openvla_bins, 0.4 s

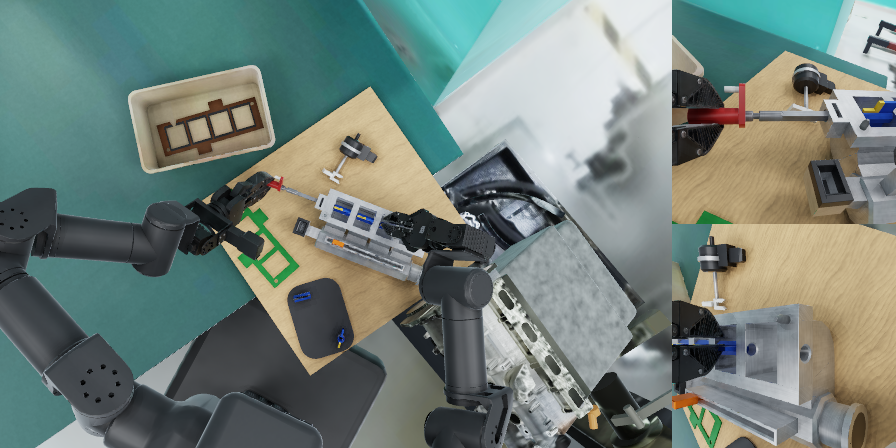R 115 5 1409, -55 -15 83, -34 94 -6, 7. L -155 -95 1443, 55 -47 69, -25 70 67, 16. Camera 1532, 0 -5 -100

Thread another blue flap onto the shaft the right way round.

128 128 128 128 128 128 15 135 130 128 128 128 128 0
